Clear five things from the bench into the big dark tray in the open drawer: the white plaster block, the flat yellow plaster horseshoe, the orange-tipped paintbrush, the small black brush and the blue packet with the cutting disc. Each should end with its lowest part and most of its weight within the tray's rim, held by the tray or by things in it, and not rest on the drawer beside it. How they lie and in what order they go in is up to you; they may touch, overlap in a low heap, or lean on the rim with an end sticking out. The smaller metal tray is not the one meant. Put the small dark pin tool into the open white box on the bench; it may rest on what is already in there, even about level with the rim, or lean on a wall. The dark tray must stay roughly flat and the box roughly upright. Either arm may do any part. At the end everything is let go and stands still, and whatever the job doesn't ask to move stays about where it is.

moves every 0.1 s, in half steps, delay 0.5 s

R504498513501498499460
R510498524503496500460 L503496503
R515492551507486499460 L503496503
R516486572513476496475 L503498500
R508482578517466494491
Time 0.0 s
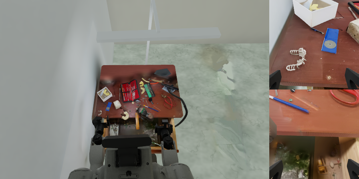C561 R556795329498563578600499503089e556774179 L431795345497538592600498504089e444781187

R499482572516460496500 L503496500
R486484562511456497500e628496575 L501496501
R481486560508454497500e628490584
R475484557504452496500e627484596
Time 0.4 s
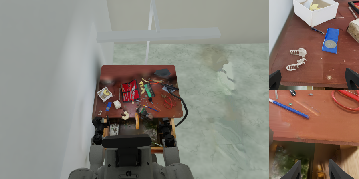C561 R557795335492561579599500510034e562776184 L431795345497538592600498504089e444781187

R469484554500448494500e624478611
R468482550494448492500e620472621
R471482547490450487500e616464630
R469482543486452483500e609456638
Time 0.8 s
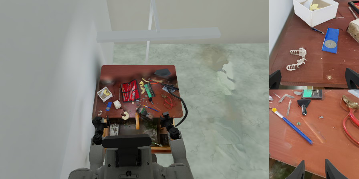C561 R556792348472554579594497535028e583777198 L431795345497538592600498504089e444781187

R471482538483452480500e600448643
R473482536481456476500e590442648
R476482533480456472500e581434652
R479484527479460471500e569432646
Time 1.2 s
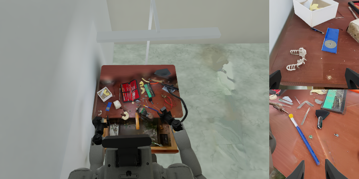C561 R550791355451556567579496561028e602774214 L431795345497538592600498504089e444781187

R485484524479462471500e561428644
R495486520481470473500e549436618
R503486517486478478500e539444594
R507488515491486483500e527458563
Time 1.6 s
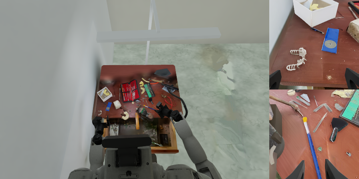C561 R543790360442566547561497579028e616768234 L431795345497538592600498504089e444781187

R509488514498494490500e516476535
R506490511
hold
R497504497
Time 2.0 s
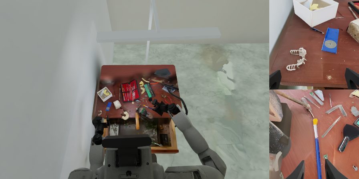C561 R539789361443576530547500588028e623761250 L431795345497538592600498504089e444781187

R497502497
hold
R497502497
hold
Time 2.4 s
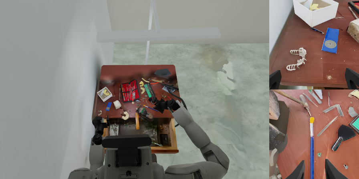C561 R541787363446580526543499590028e627756258 L431795345497538592600498504089e444781187

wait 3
R496504501
R492508503
R487508504
R490508507
R490506510
R494502509
R493504507e502494510
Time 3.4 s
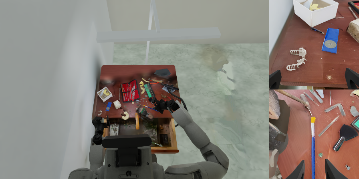C561 R540788363446580526543500591028e626756257 L431795345497538592600498504089e444781187

R493506507e503494511
R492506509
R494506509
R493506510
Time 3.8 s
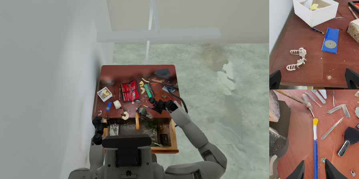C561 R538790363446580525542500591028e624758258 L431795345497538592600498504089e444781187

R490506510
R493504507
R496506504e504494507
R499508504e507492507
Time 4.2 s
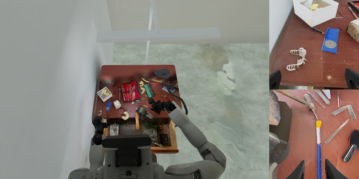C561 R535793363446581524542501591028e624758259 L431795345497538592600498504089e444781187

R500510503
R503510506
R501508507
R501510504
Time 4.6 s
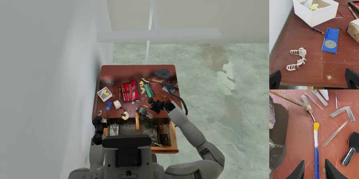C561 R534794364446580525543500590028e623759260 L431795345497538592600498504089e444781187

R501510504
R501512504
R500514503e507492504
R500516503e507492504
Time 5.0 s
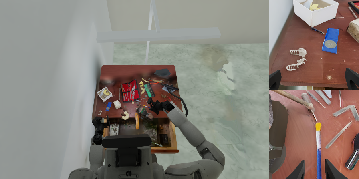C561 R533797364446580525542501591028e623759261 L431795345497538592600498504089e444781187

R501510501
R504508504
R504512504
R500500500
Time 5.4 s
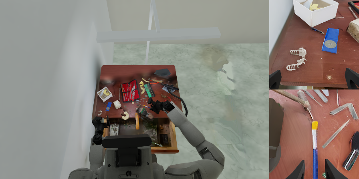C561 R534799365446580526543500590028e623759261 L431795345497538592600498504089e444781187

R500500500500500500500
hold
hold
hold
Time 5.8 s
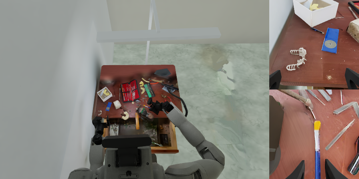C561 R533800365445580525542500591028e623758261 L431795345497538592600498504089e444781187

R500500500
R500500500500500500472
R500500500500500500472
R503500503501500499487
R504498504501500499495
R503500503501500499495
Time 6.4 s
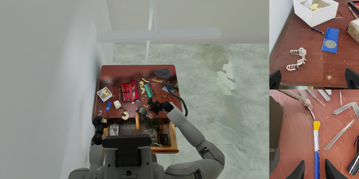C561 R533800365445580525542500591028e623758261 L431795345497538592600498504089e444781187

R501502501500500500495
hold
hold
hold
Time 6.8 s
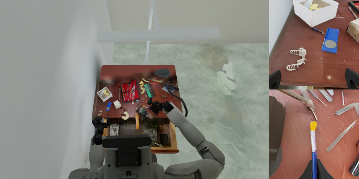C561 R532800364445580525542501591006e623758261 L431795345497538592600498504089e444781187

hold
R507488501
R511476506501500501495
R524442498503496508495
R532412490504490516495
R539396463506484523495
R540402439506480525495
R527438415502480521495
R515472425499484513495e545448451
R505482426497486511495e535454456
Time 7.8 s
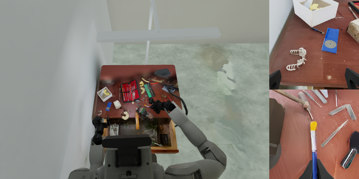C561 R536794365442577525541501591006e626755260 L431795345497538592600498504089e444781187

R504476436499486510495
R502490429499486507495
R499502435497488503495
R496508426496488501495
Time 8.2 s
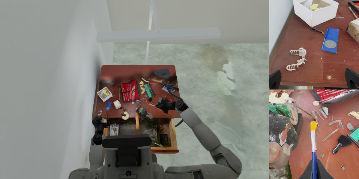C561 R544775358429566524531499595006e637744251 L431795345497538592600498504089e444781187

R494508429496488501495
R485542412497486494495
R478572403498486487495
R467600408496486484495
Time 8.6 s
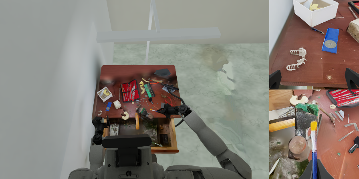C561 R545773346424562518523501597006e643736244 L431795345497538592600498504089e444781187

R461614425493490485495
R457610461498494487495e456580488
R459608488503498489495e448590491
R455614498503500491495
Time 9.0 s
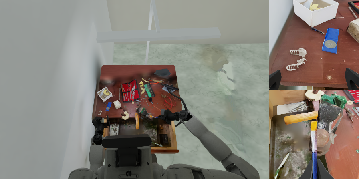C561 R545778333425565513516499599006e646731238 L431795345497538592600498504089e444781187

R453616499500498494495
R456606507500498497495
R459596516501500499495
R466574517501502499495
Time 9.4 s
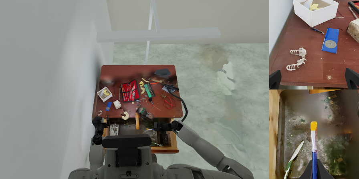C561 R539804319434575505509501600006e642738234 L431795345497538592600498504089e444781187

R472560514
R476536510
R486520509
R492504506501498501516
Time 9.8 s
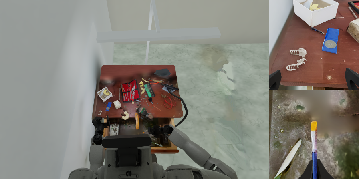C561 R531830316439579504508501600006e631754234 L431795345497538592600498504089e444781187

R496498504500498500516
R499496504500500500512
R497498497
R497496497
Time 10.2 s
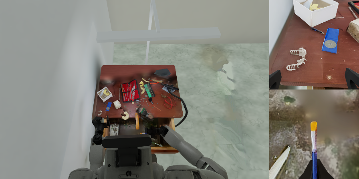C561 R527842318440580505509500600006e623762235 L431795345497538592600498504089e444781187

R497496497
R497496500
hold
R501480496499498499500
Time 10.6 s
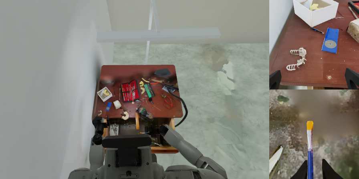C561 R527843321440580507509498600020e623762236 L431795345497538592600498504089e444781187

R503464491
R508422486501492493500
R520394486501490487500
R524374487504482482511
R525372494507478476511
R523372508510474470506
R523376517511470469500
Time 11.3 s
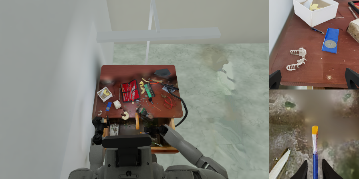C561 R526838318441580504507500600020e625760237 L431795345497538592600498504089e444781187

R523386522514464463500
R523382531518458459500e508462598
R524380541522450455500e498464610
R526376553529444450500e493462622
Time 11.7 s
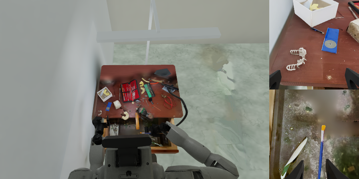C561 R531814315453588498494500600031e634750243 L431795345497538592600498504089e444781187

R527378563536434446500e488456629
R530378575540426442500e484450633
R532382587548418440500e486444632
R533384603553410437500e486438626
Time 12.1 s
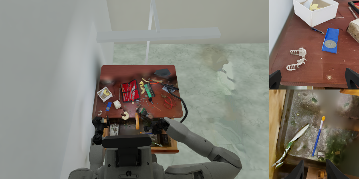C561 R534800316470595495476498597031e637743254 L431795345497538592600498504089e444781187

R534392617559402440500e491434615
R534400628563396441500e495432599
R532412641565392446500e504428579
R530424647563390453500e512428559
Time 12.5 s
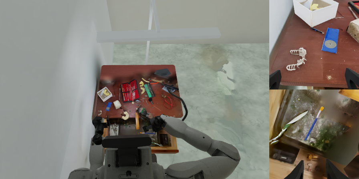C561 R536790320485599499456494590031e637740265 L431795345497538592600498504089e444781187

R525444651558392461500e517434539
R523462648549398470500e520440520
R521488636532410478500e518456510
R518510619520422486500e511470506
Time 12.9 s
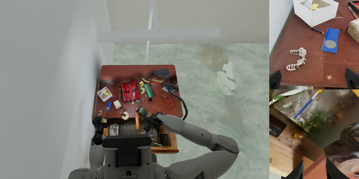C561 R538783329499599514430490570031e636735274 L431795345497538592600498504089e444781187

R512532607507432490500
R511546595496444490500
R506548579493458490500
R489542565491464492500
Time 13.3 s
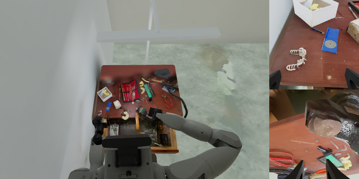C561 R540776350499591541402491520031e637728280 L431795345497538592600498504089e444781187

R486532534491478494500
R490520518496490499500
R490508504e497482517
R503504503e503478511
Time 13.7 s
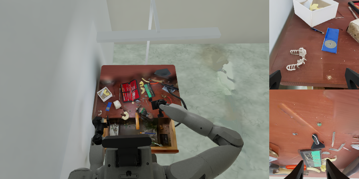C561 R543784370487590541403498474031e637725283 L431795345497538592600498504089e444781187

R503488508
R502484513
R500492506
hold
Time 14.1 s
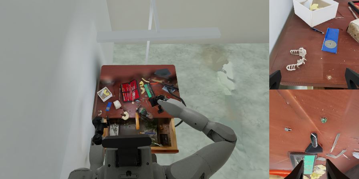C561 R540790376484592535408499460031e633727289 L431795345497538592600498504089e444781187

hold
hold
R503510500
R501520499
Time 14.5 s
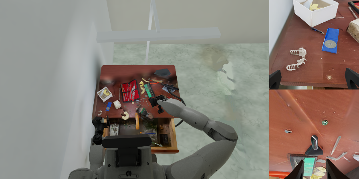C561 R540790376484592535409499459031e633725290 L431795345497538592600498504089e444781187

R501534499
R499544496e497494509
R499544493e497490511
R496526499
R494504514
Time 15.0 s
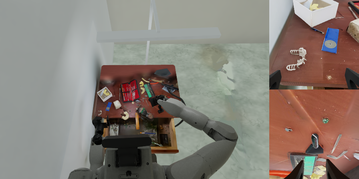C561 R540790377484592536409499460031e633725290 L431795345497538592600498504089e444781187

R497506509
R497510500
R496508499e499484513
R496506499500500500477e500480514
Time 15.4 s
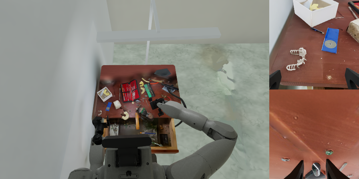C561 R541801374485593533409499459031e633725290 L431795345497538592600498504089e444781187

R497498503500498500477
R499500501500500500490
hold
R497502497
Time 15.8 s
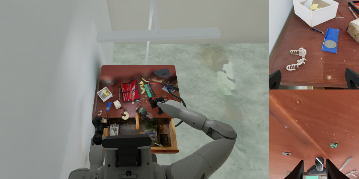C561 R541800377484592536408500460031e632725291 L431795345497538592600498504089e444781187

R496502499
R496500499500500500505
hold
hold
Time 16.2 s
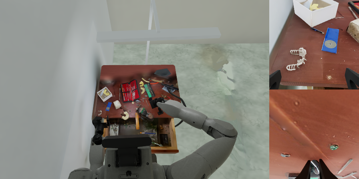C561 R541801377484592536408500460012e633722293 L431795345497538592600498504089e444781187

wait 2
R504492496500500500490
R508482491499502501490
R518462467496510501490
R532448447493516501490
R537438422492522503490
R543440405490528502490e552452439
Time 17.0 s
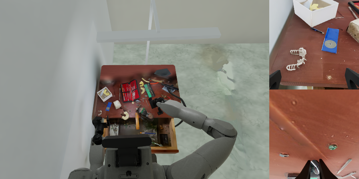C561 R541801377484592536408500460012e633722293 L431795345497538592600498504089e444781187

R536456387490528504490
R534466385492528503490
R530496381494528500490
R523522377496526499490
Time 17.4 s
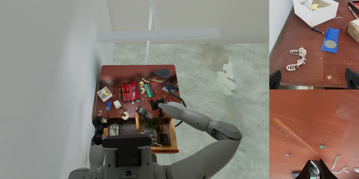C561 R543794368486594532405497468012e637719288 L431795345497538592600498504089e444781187

R515560391496520496490
R502584409497516497490
R492606439500512494490
R484620453500508494490e475574503
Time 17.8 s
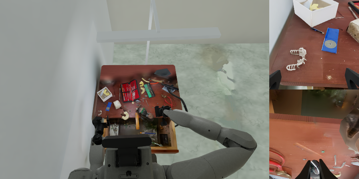C561 R550785347490595530401493489012e646711276 L431795345497538592600498504089e444781187

R477628478e465586510
R476642487500504497490e458594512
R477652492499504496490e452596515
R469642492e448590516
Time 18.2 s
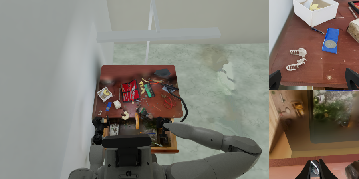C561 R553797328497595530400496504012e648713268 L431795345497538592600498504089e444781187

R469602497
R479570507500500500490
R492542514
R494528509
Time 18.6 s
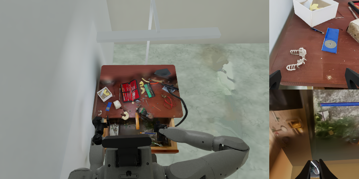C561 R551819326502595532400499508012e643726269 L431795345497538592600498504089e444781187

R496514501500500500517
R499506501500500500517
R501502501500500500513
hold
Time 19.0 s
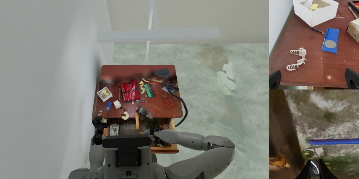C561 R546840325503595530400500508012e635738272 L431795345497538592600498504089e444781187

hold
hold
R496482496
R491464492
